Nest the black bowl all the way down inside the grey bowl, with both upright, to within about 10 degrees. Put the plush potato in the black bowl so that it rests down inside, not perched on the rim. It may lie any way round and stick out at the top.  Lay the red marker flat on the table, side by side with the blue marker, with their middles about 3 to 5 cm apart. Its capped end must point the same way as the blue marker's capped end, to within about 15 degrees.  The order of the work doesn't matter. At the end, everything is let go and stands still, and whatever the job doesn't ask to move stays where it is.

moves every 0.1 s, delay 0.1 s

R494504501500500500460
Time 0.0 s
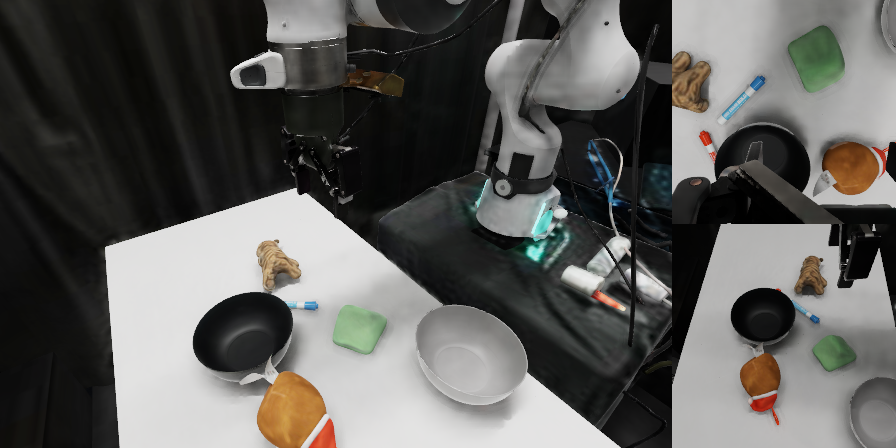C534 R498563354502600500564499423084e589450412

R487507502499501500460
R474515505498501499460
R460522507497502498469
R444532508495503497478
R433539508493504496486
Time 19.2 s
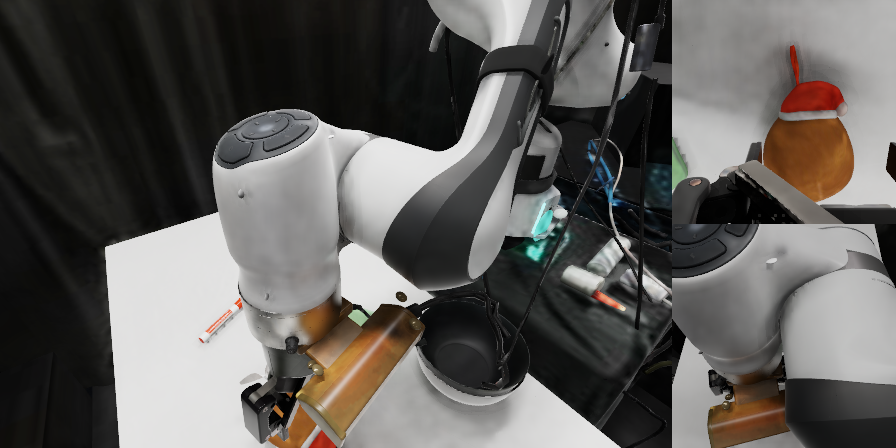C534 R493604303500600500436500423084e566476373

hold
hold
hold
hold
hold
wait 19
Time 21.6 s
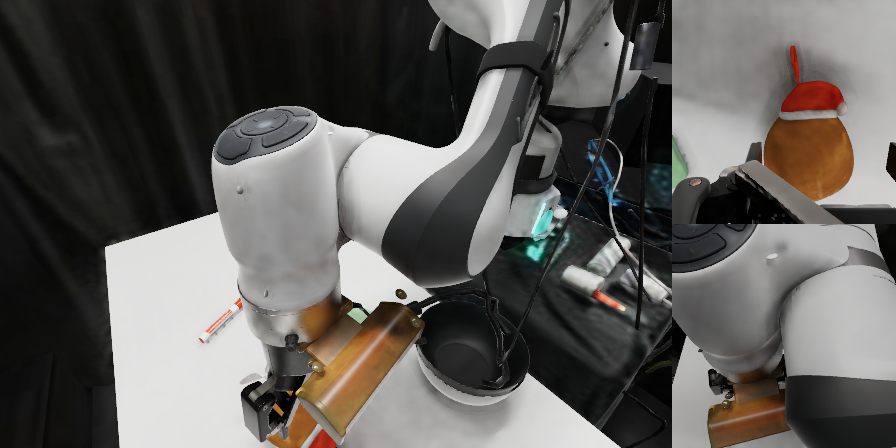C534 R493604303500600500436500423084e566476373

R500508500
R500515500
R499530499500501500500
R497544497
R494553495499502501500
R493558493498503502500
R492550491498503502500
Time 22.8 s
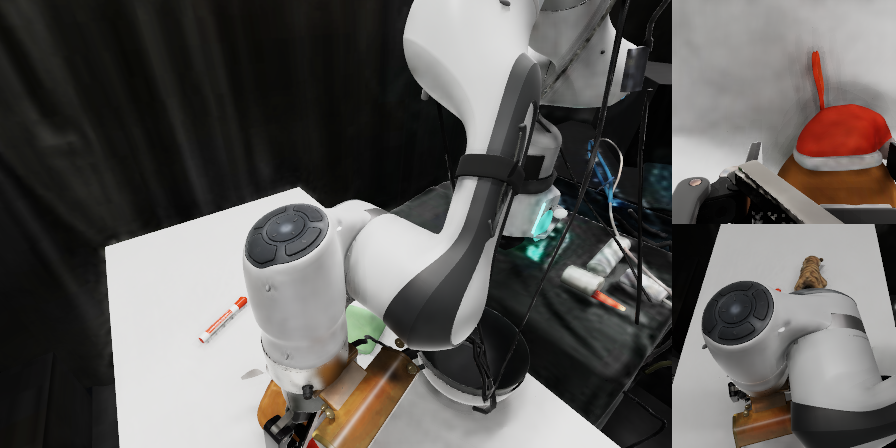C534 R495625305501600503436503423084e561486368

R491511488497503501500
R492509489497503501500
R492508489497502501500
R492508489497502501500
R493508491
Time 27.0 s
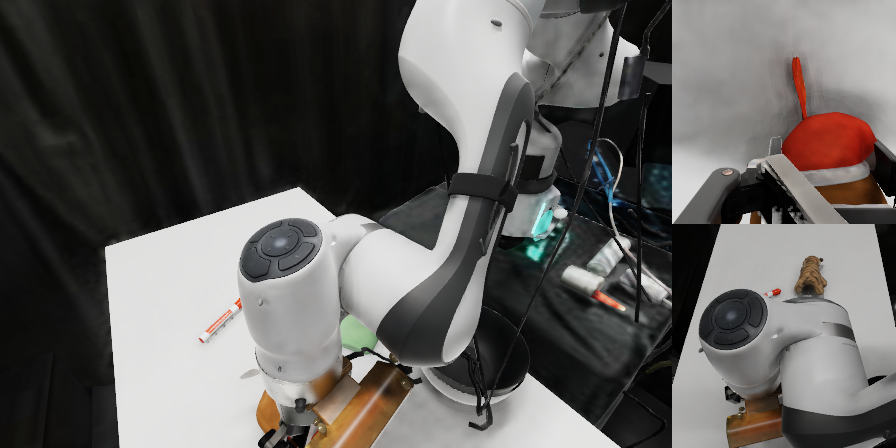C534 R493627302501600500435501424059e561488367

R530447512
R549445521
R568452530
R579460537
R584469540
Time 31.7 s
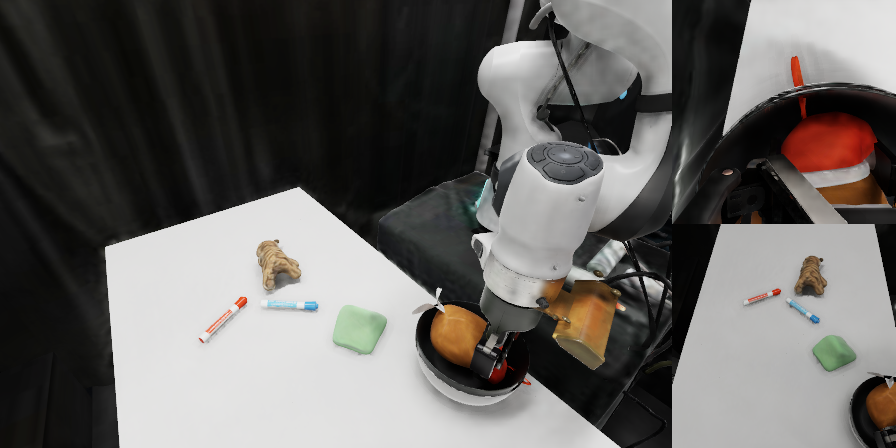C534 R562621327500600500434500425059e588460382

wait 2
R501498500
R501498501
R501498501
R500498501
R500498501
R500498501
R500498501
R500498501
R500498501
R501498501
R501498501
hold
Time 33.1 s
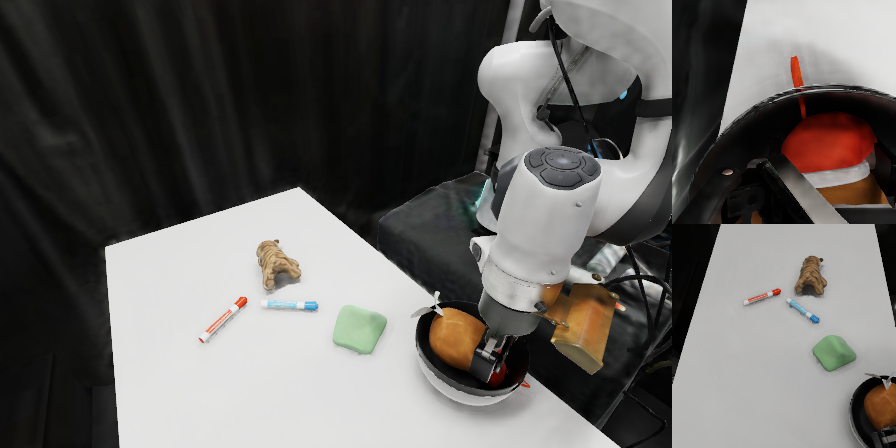C534 R561622327500600500435500424059e587461381

R501499502
R501500502
R501500502
hold
hold
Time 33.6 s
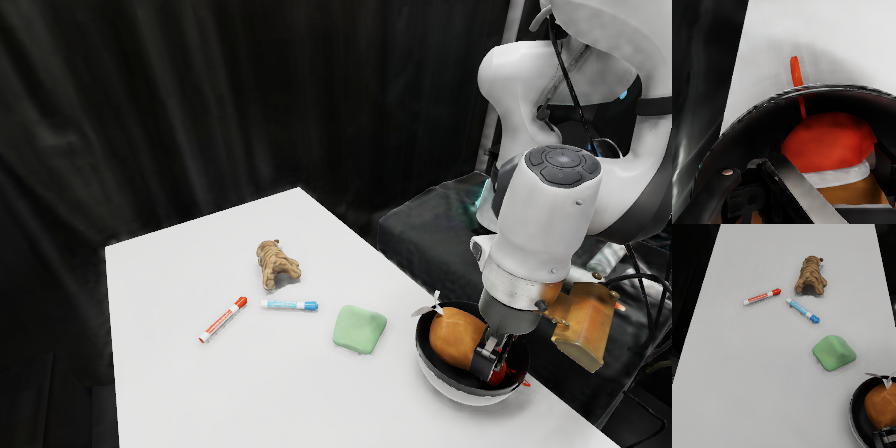C534 R562622327500600500435500424059e587461381

hold
hold
R500500500501500500525
R500500500501500500525
R500492500501500500525
R500484500501500500519
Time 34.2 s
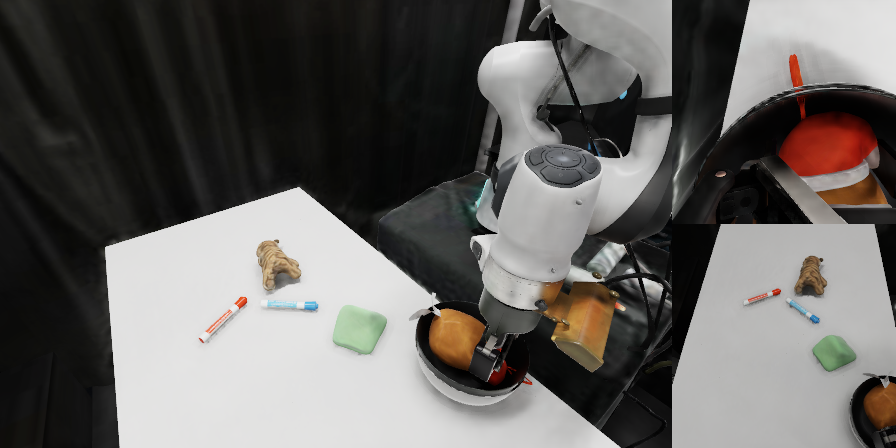C534 R562622327500600500435500424069e588460382

R500467500501500500511
R501452501
R500434503501498500500
R500422505501495500500
R477432513501488501500
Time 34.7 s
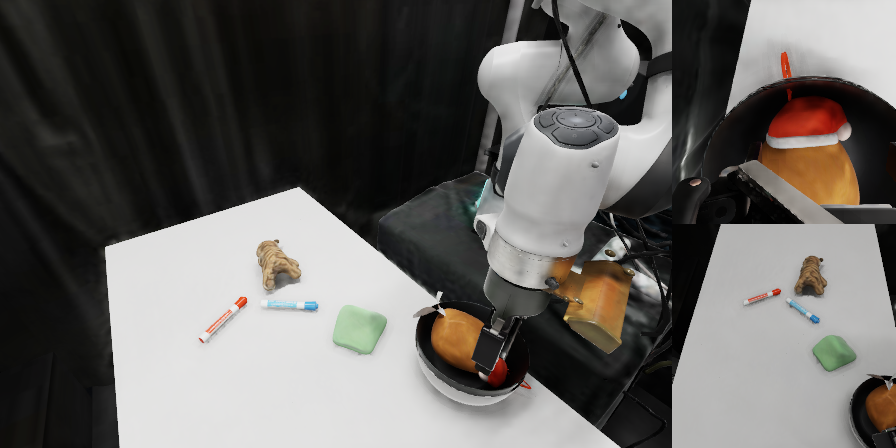C534 R560606325501600500436500423084e591455393

R455448521501481501500
R434471529501474501500
R421489532502470500500
R415501529503466501500
R414506525503462501500
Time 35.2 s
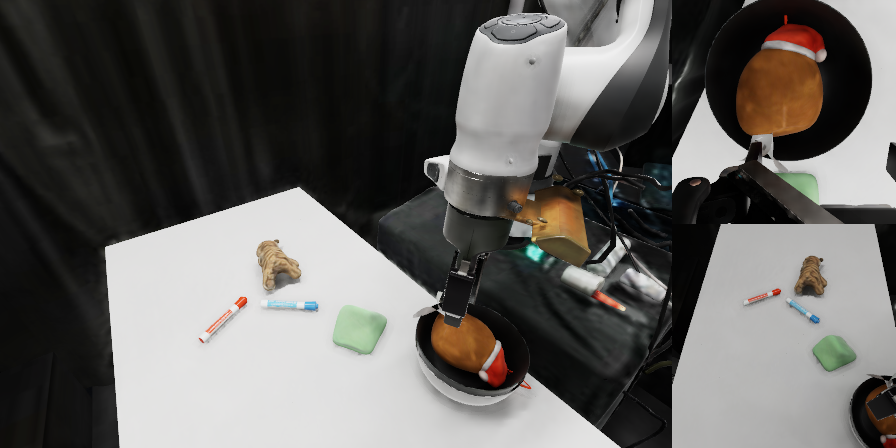C534 R540591334500600497461497408084e592451407

R414511522504459501500
R414515520504458500500
R413518519504457499500
R412520518504456499500
R412522518504456499500
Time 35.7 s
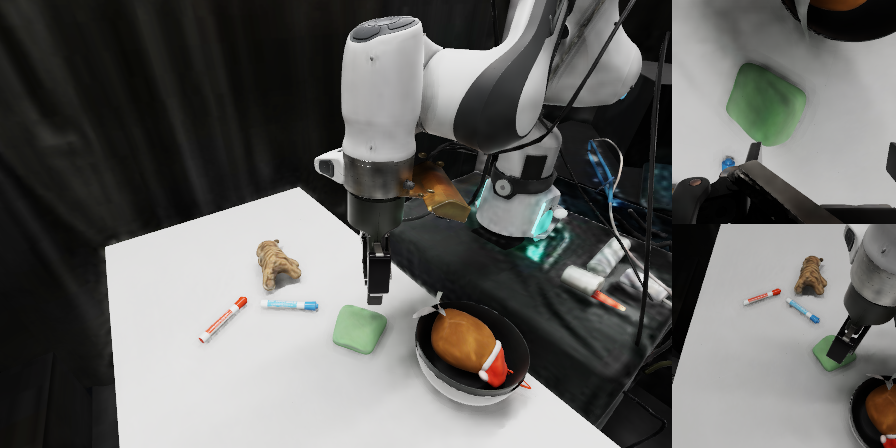C534 R512592343499600497507497400084e584453402

R412524518503456499500
R412526517503458499500
R412527516503459498500
R412529515503461498500
R412530514502463498500
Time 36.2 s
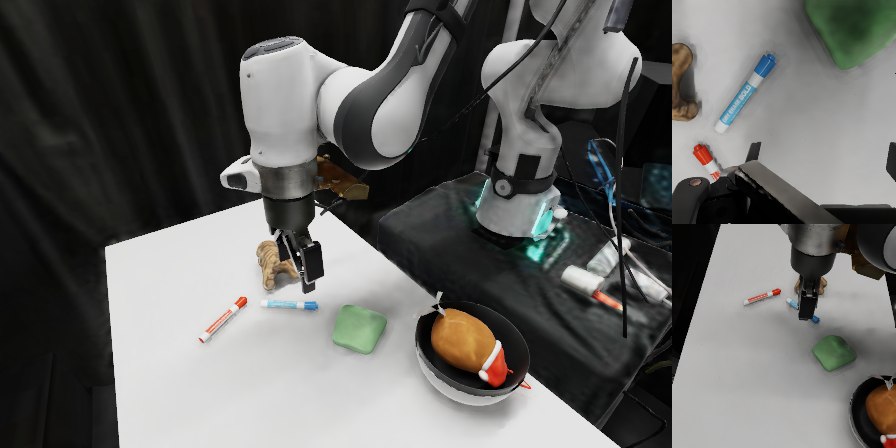C534 R479598354498600499561500421084e567463394

R414533513502467498500
R417534512501471498500
R427534509501478498500
R436534506500483498500
R452532501500489498500
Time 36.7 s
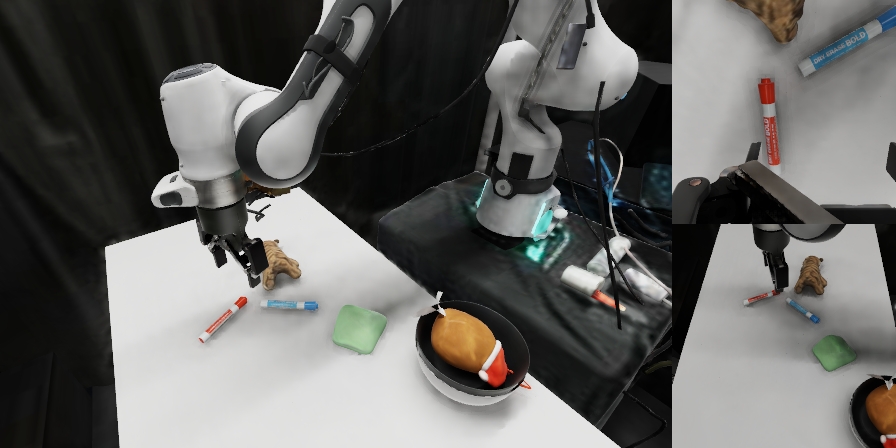C534 R455604361499600500583501444084e552475392

R464530498500494498500
R477523495500497498500
R485517493
R490511493
R493508495
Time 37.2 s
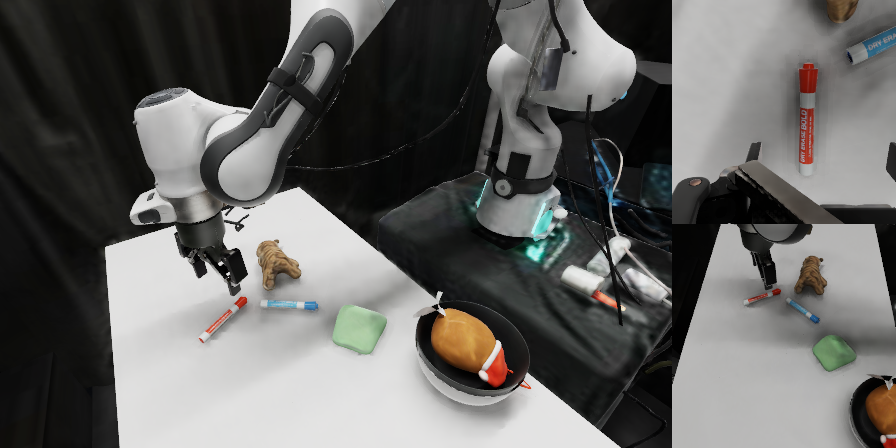C534 R445611362499600500586501449084e544485391

R494507496
R495507497
R495507498
R496506498
R498504499
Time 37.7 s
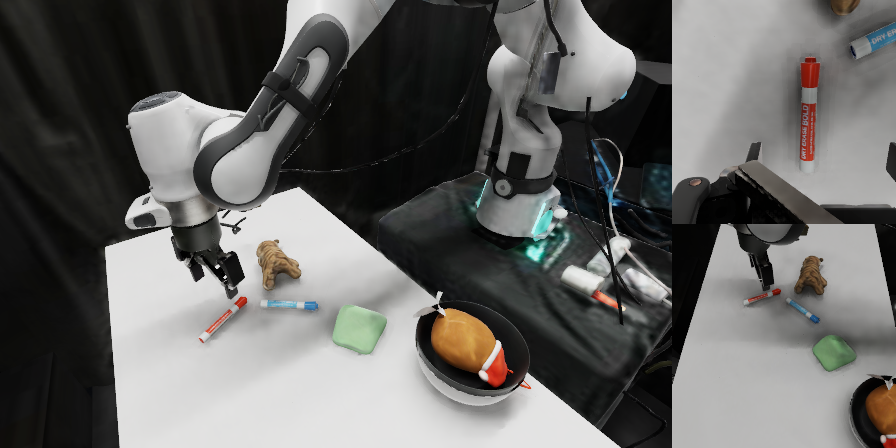C534 R444612361500600500586500449084e543487391

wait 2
R501498500
R501498500
R501498501
R502498501
R502498501
R502498501
R502498501
R502499501
R502499501
R502499501
R502499501
R502499501
R502499501
R502500501
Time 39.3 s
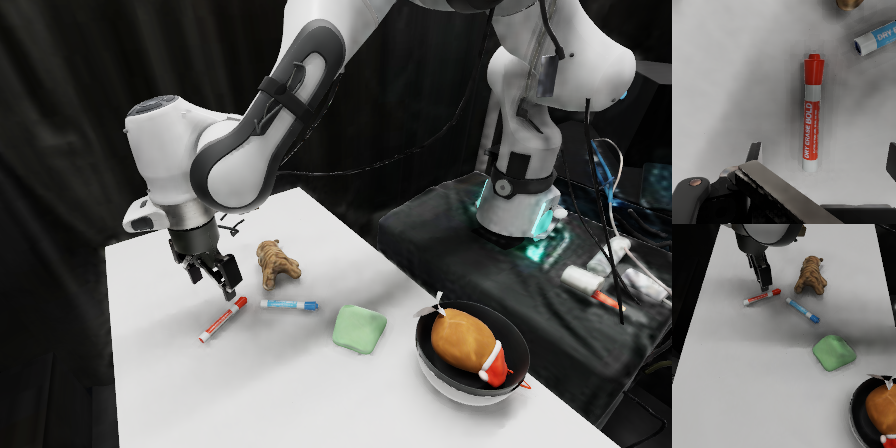C534 R443613361501600500586500450084e542488391

hold
hold
hold
hold
hold
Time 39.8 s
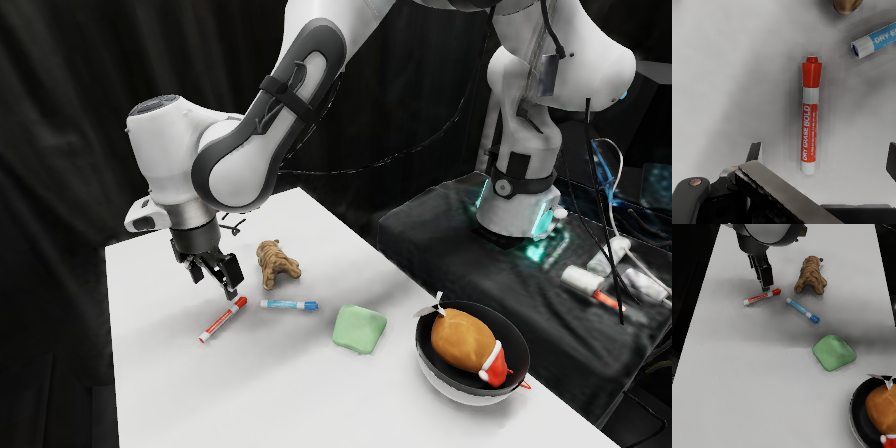C534 R444613361501600500586499450084e542488391

hold
R499506499500499501460
R499513499500499501460
R498526499500499501462
R496538499500500501471
R493544499500500502480
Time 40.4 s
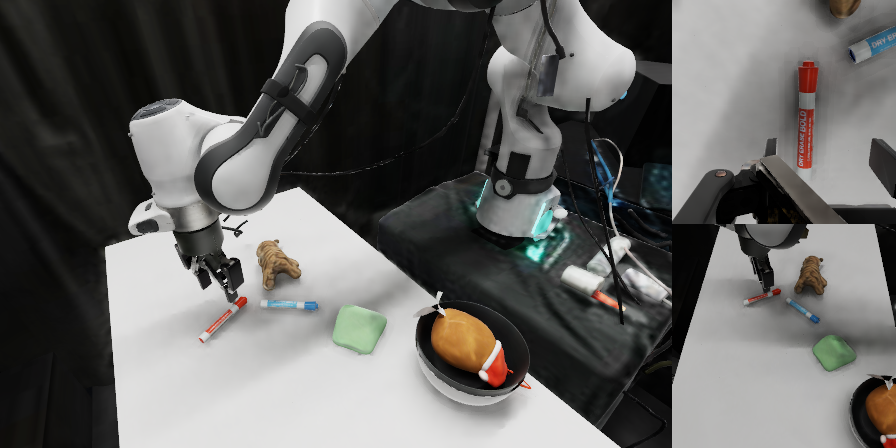C534 R446615362502600500587498450060e542488391

R491546498500500502489
R489538497
R487529496
R485523495499500503500
R485520495499500503500
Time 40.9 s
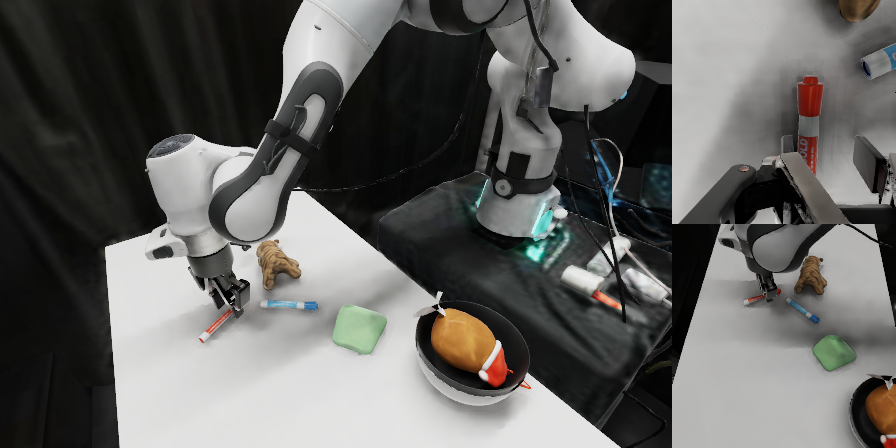C534 R447628363503600502587498450044e539495390

R486516495499500503500
R487512495499500503500
R487510495499500503500
R487508495498500503500
R487508495
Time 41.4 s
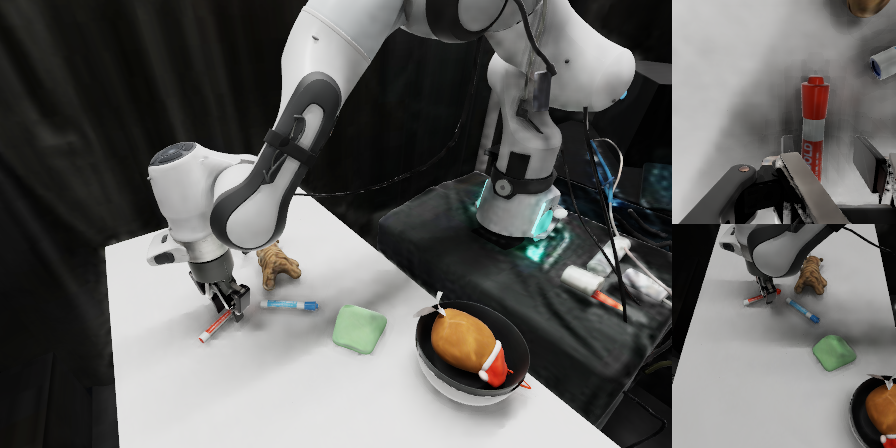C534 R447630363502600501587499450044e538497389

R488508495
R490508496
R493506497
R496504498
R498501499
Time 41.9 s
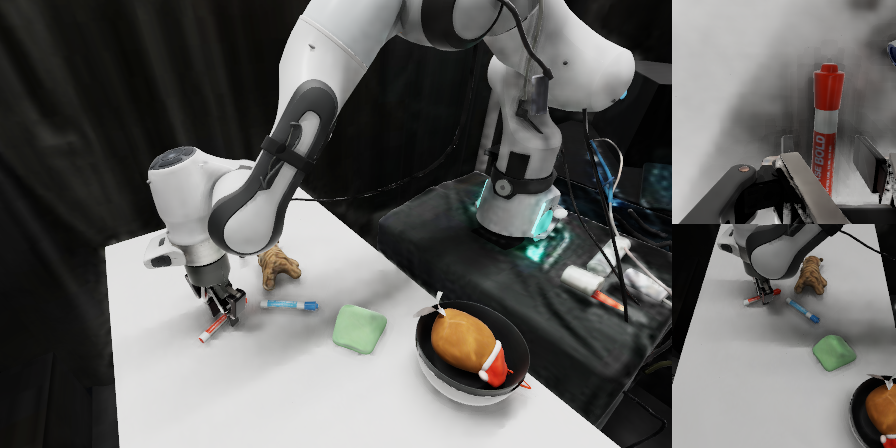C534 R444632361500600500587500450044e537499389

hold
R501498500
R501498501
R502498501
R502498501
R502498501
R502498500
R502498500
R502498500
R502498501
R502498501
R502498501
R502499501
R502499501
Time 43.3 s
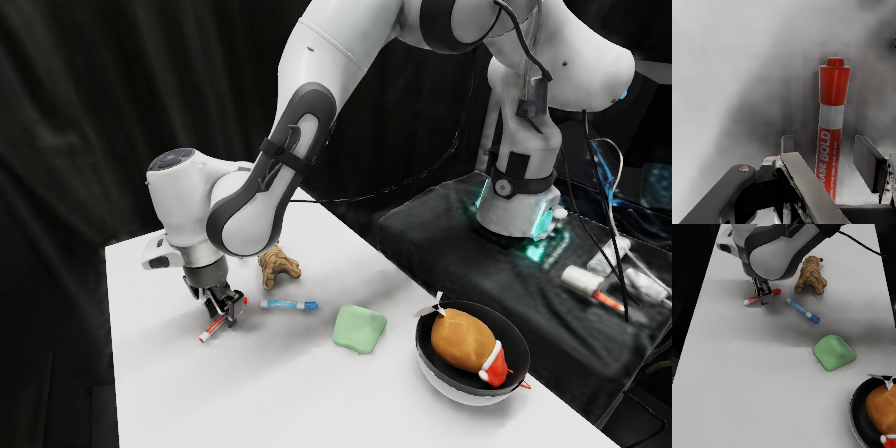C534 R443632361500600500587500450044e536499389

R503500501
R503500501
R502500501
hold
hold
hold
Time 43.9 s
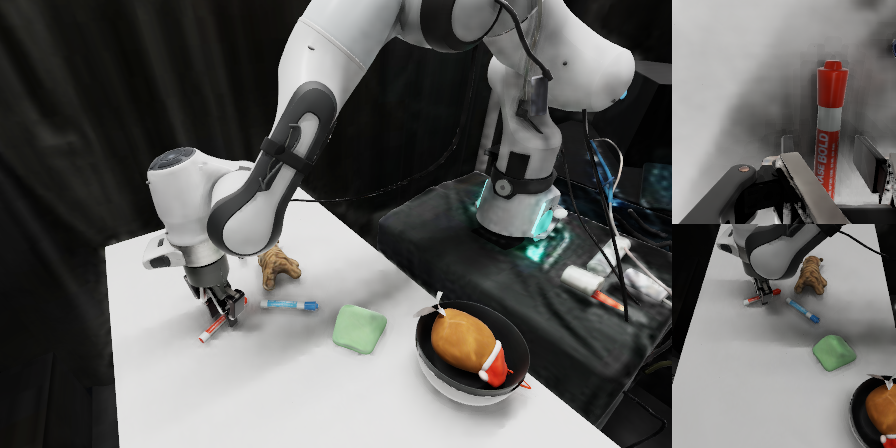C534 R443632361500600500587500450044e537499389

R501500500501500499460
R500500500501500500460
R500500500501500500460
R500500500501500500467
R500500500501500500476
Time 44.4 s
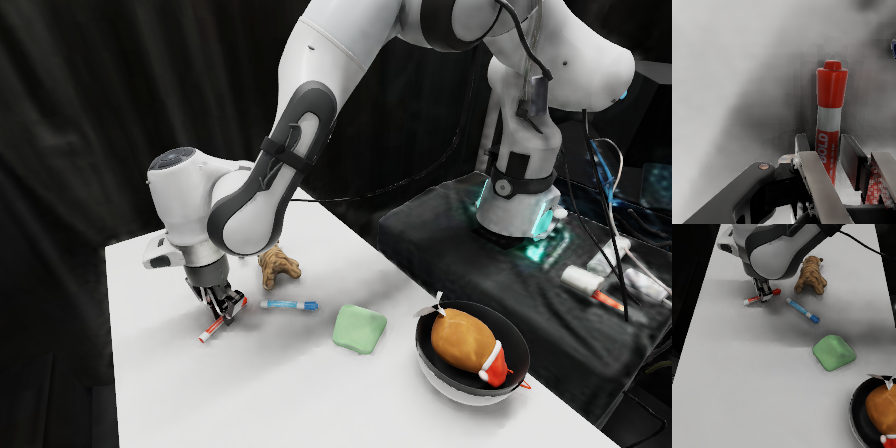C534 R443632361500600500587500450016e537499389

R500500500501500500484
R500500500501500500486
R500500500501500500486
R500500500501500500486
hold
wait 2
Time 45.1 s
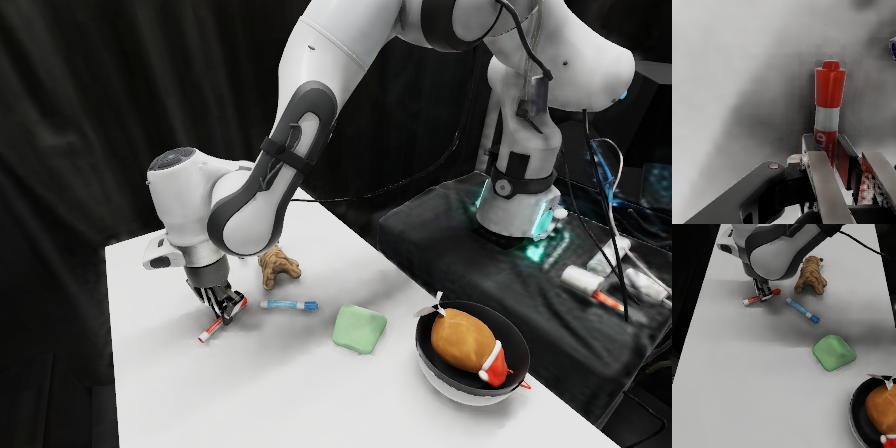C534 R444632361500600500587500450015e537499389

hold
R499492502
R499484502
R507471500500511500490
R516460499500521500490
R529462498500533500490
R541468497499541500490
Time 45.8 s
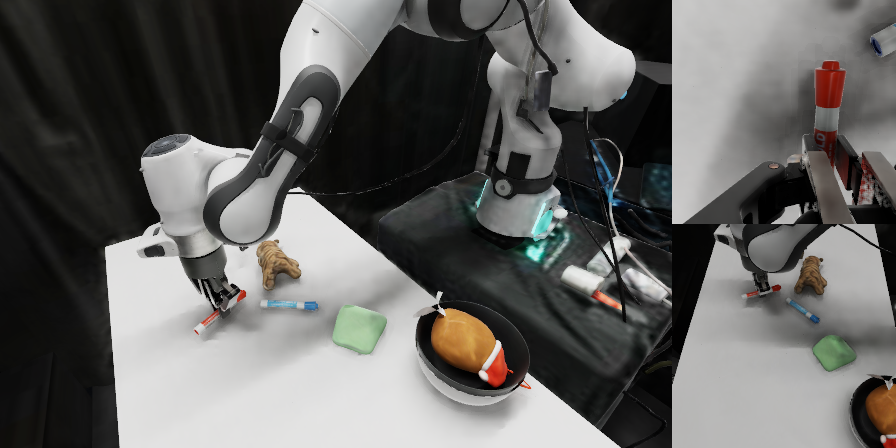C534 R444625361500600501581501441015e539494389

R548480497498546499490
R550489498498548500490
R549496499498549501490
R548501499499549502490
R548506499499546502490
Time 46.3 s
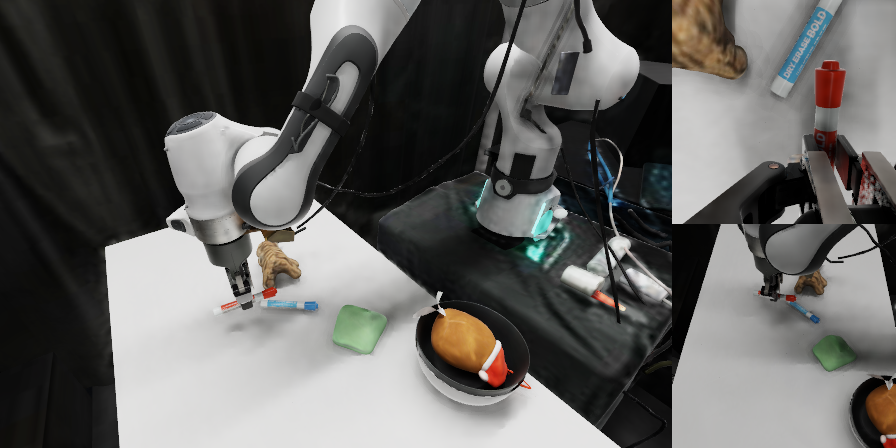C534 R459618360502600502536501407015e549483385

R547510499498543503490
R538513499498531503490
R528514501498520503490
R515509502498511503490
R506504502498507503490
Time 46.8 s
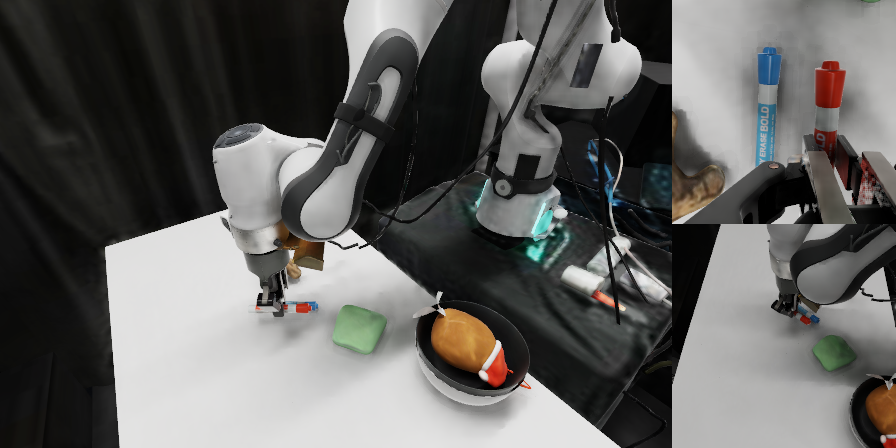C534 R474623359503600502496502400015e556478381

R501500502498504503490
R499498500498503503490
R499498499498503503490
R499499499498503503490
R500500500498502502490
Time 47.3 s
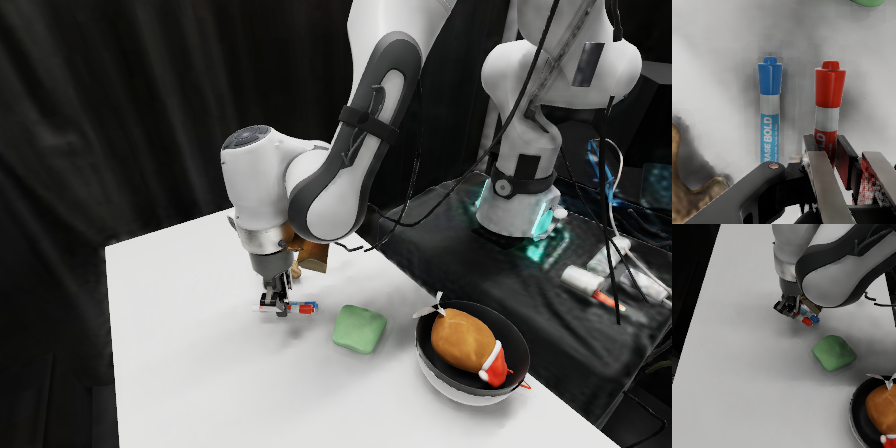C534 R475623359501600501492501400015e556478381

hold
hold
hold
hold
hold
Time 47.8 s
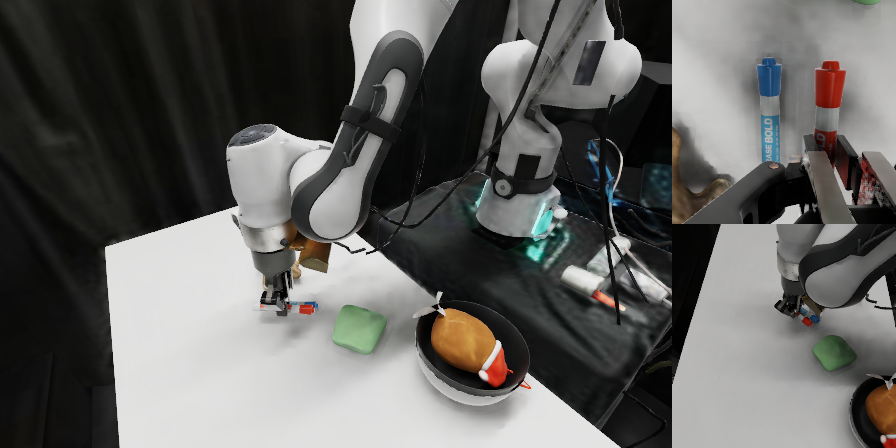C534 R475623359500600500490500400015e556478381

hold
R500508499
R500515499
R499520499500500500490
R498523500
R496524501
R495523501
R494518500
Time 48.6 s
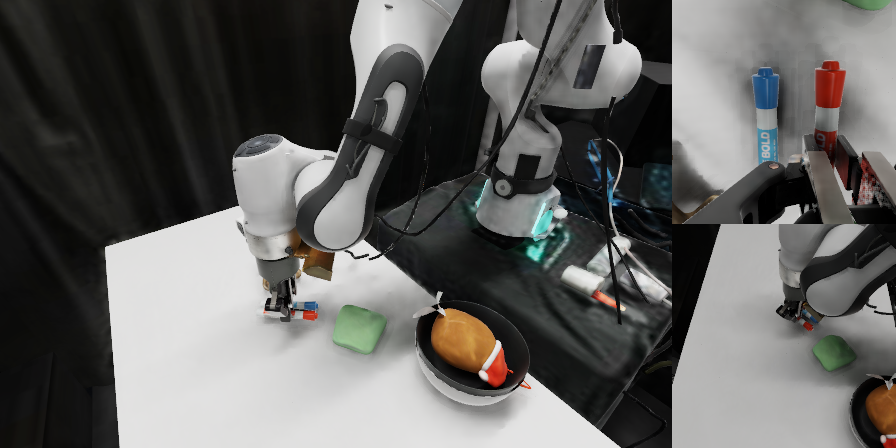C534 R477628359500600500490500401015e556479380

R492513500
R491509499
R491507499
R491507499
R492507499
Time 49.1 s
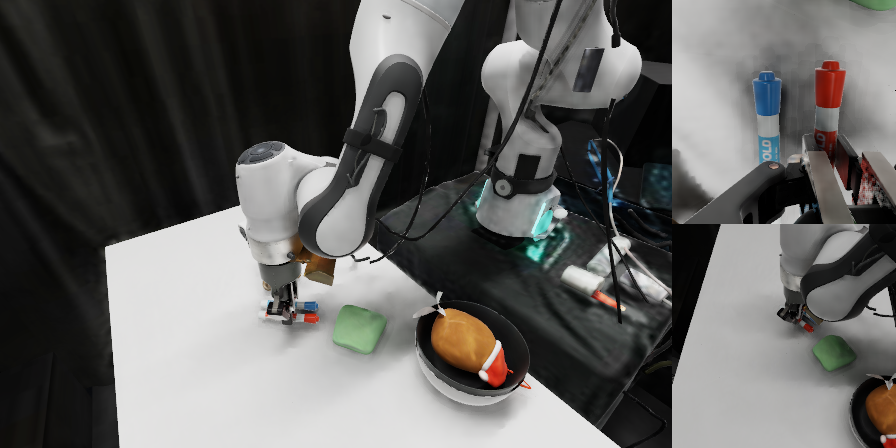C534 R477630359500600500490500401015e555481380

R493507499
R495506499
R497504499
hold
hold
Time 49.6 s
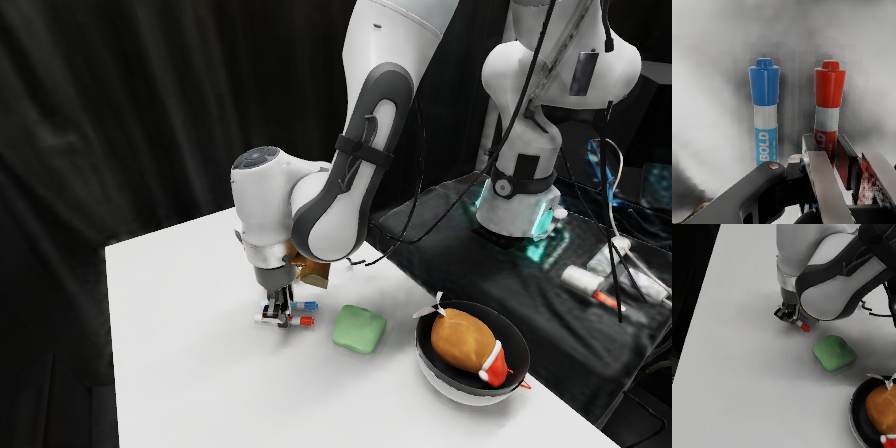C534 R474632359500600500490500400015e553483380

R502498500
R502499500
R502499501
R503499501
R503499501
R502499501
R502499501
R502499501
R502499501
R502499501
R502499501
R502498501
R502498501
R502498501
R502498501500500500516
R502498501500500500516
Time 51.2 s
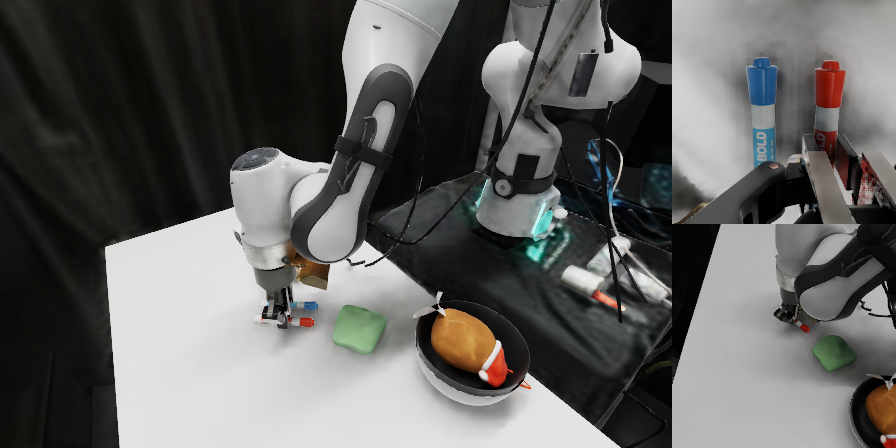C534 R475632359500600500490500400015e553483380

R501498500500500500516
R500498500500500500509
hold
hold
hold
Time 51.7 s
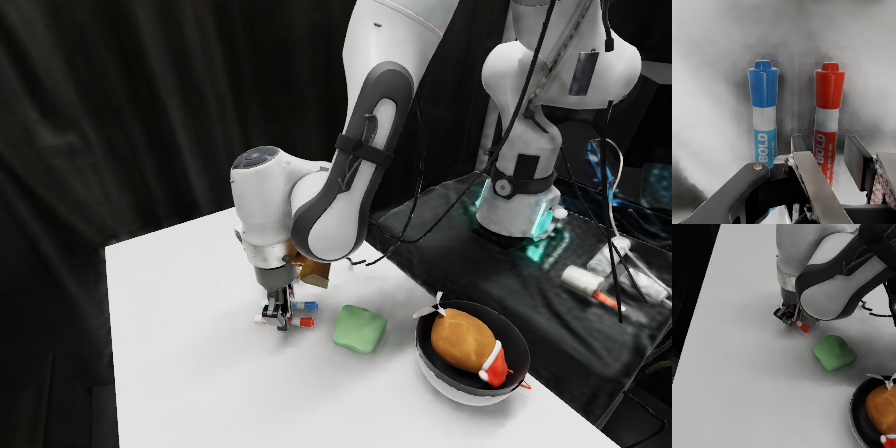C534 R475631359500600500490500400031e553482380

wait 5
R500493500
R500486500
R500470500
R501456499
R502442500
R504433500
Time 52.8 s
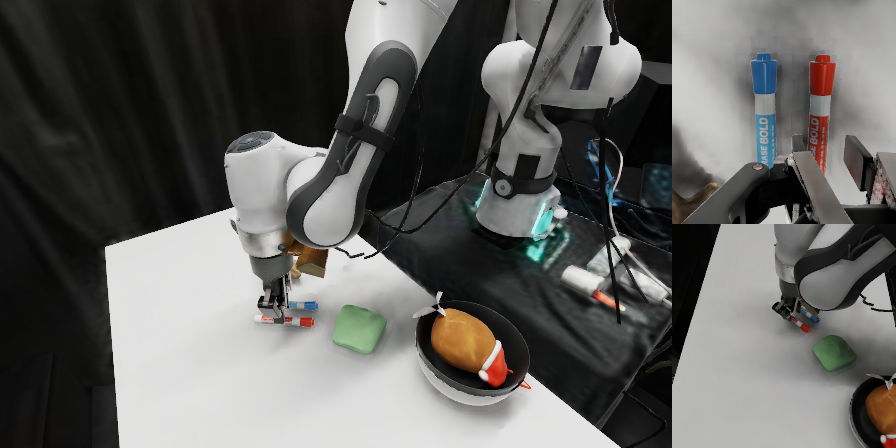C534 R474622359500600499491499400031e557477382

R505436502
R506442502
R506456503
R505468503
R503483503503502500500
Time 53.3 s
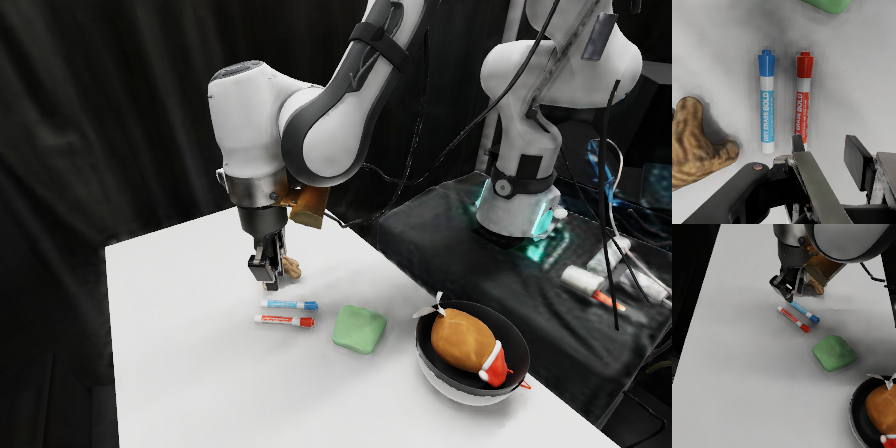C534 R474602358501600498492498400031e564467388

R502493503503502501500
R500499502503502501500
R500502502503501501500
R499501502503501501500
R498501502503501501500
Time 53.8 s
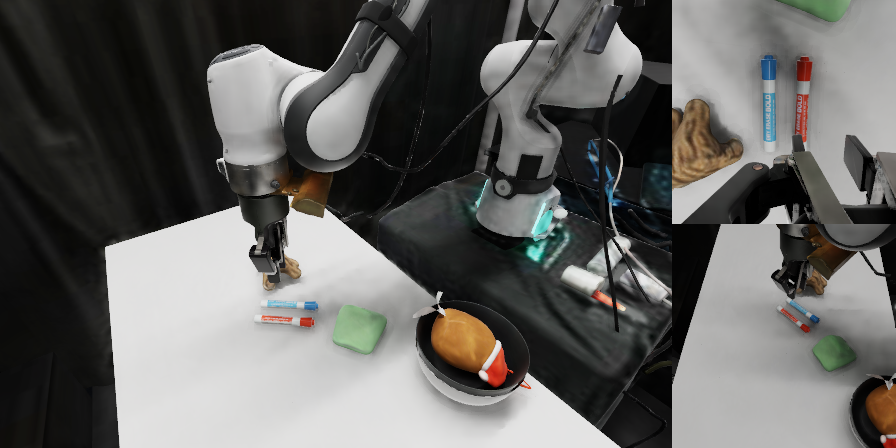C534 R475599359501600498491498400031e566465390

R498500501
R498500500
R498500500
R498500500
R498501500
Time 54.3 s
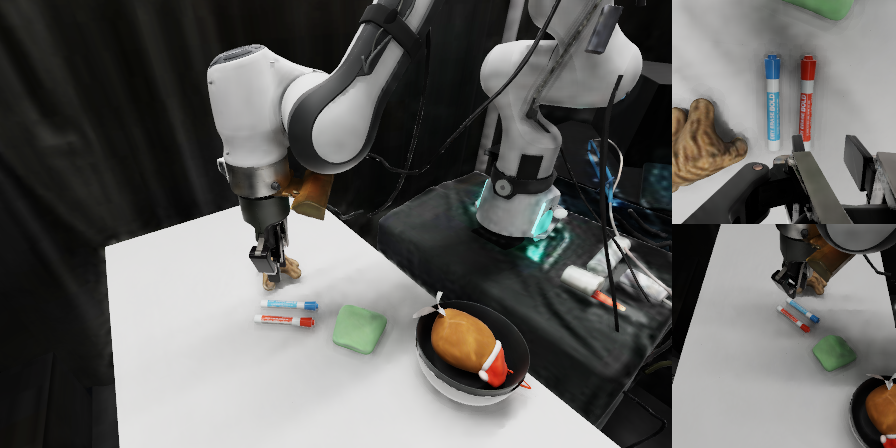C534 R475599359501600500490500400031e567465390

R498501499
R498501499
R498501499
R498501499
R498501499
R498501499
R498501499
R498501499
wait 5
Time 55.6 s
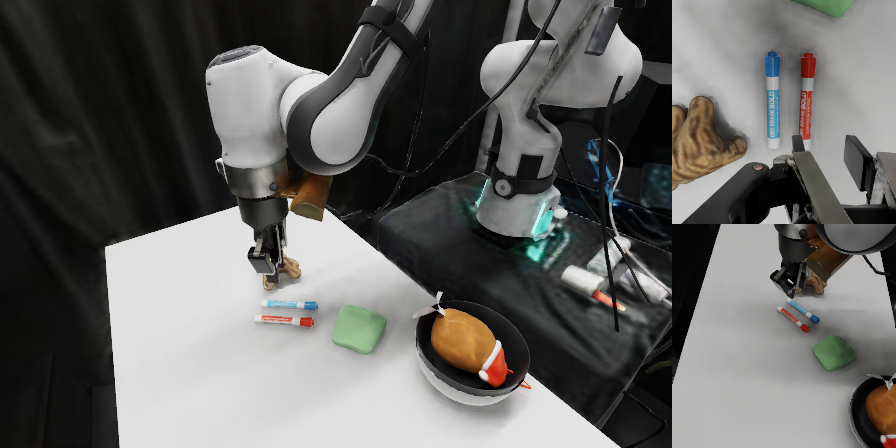C534 R475599359500600501490501400031e566465389

hold
hold
hold
hold
hold
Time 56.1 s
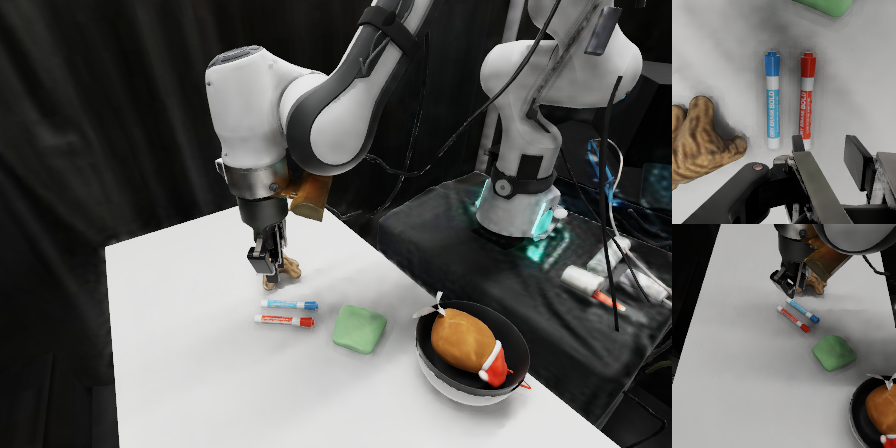C534 R475599359500600501490501400031e566465389

hold
hold
hold
hold
hold
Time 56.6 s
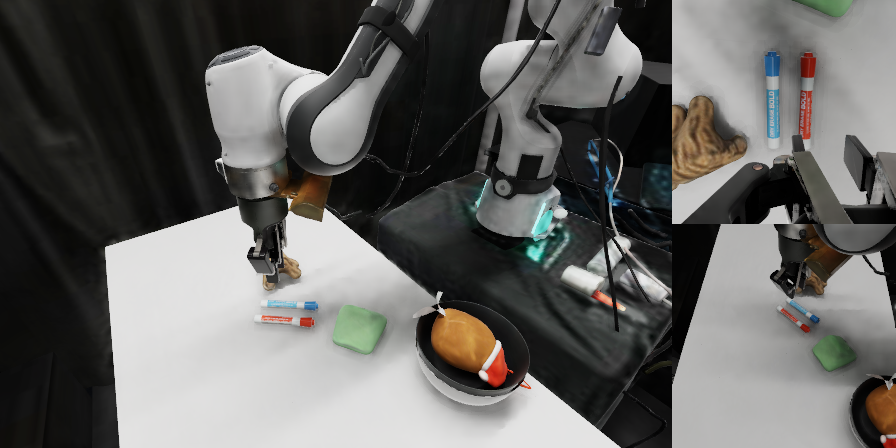C534 R475599359500600501490501400031e566465389

done
